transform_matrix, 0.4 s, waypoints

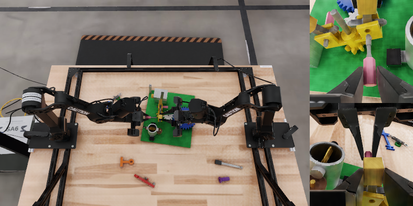R 67 -5 84, 12 94 -32, 96 -3 28, 18. L 76 71 58, 19 -75 -64, -94 3 -33, 11. Camera -306 25 1042, 42 0 -91, 0 -100 -1
right matrix: -0.257 0.958 0.125 0.067 0.346 -0.029 0.938 -0.005 0.903 0.284 -0.324 0.084; gripper: 0.018
left matrix: -0.267 -0.944 0.194 0.076 -0.664 0.035 -0.747 0.071 0.699 -0.328 -0.636 0.058; gripper: 0.011

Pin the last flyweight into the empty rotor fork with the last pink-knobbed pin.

right matrix: -0.263 0.957 0.120 0.067 0.337 -0.026 0.941 -0.005 0.904 0.289 -0.316 0.082; gripper: 0.002
left matrix: -0.269 -0.944 0.189 0.076 -0.663 0.039 -0.747 0.069 0.698 -0.326 -0.637 0.061; gripper: 0.000
